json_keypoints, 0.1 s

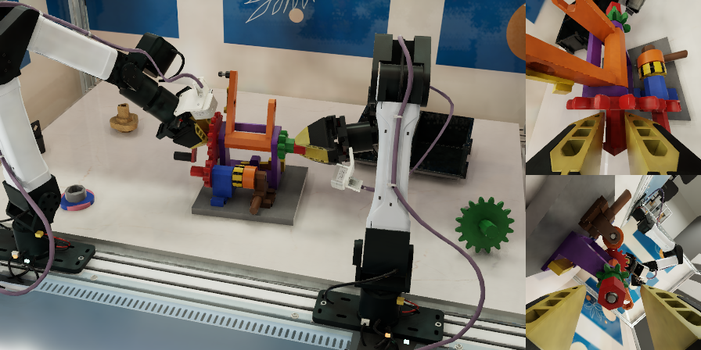R 317 -105 118, -25 95 -18, -71 -6 71, 69. L 300 85 122, 34 -65 -68, -92 -7 -39, 22. Camera -816 -344 756, 82 23 -52, 27 -96 0
{"right": {"points": [347.2, -219.4, 138.7, 348.7, -102.7, 86.2, 285.8, -107.6, 149.1]}, "left": {"points": [259.7, 163.6, 203.0, 281.0, 83.9, 113.4, 319.5, 86.7, 129.8]}}

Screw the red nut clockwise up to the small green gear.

{"right": {"points": [341.5, -224.6, 146.1, 352.3, -107.7, 94.5, 277.6, -113.5, 144.4]}, "left": {"points": [259.7, 163.6, 202.9, 291.1, 84.7, 117.6, 309.4, 86.0, 125.4]}}
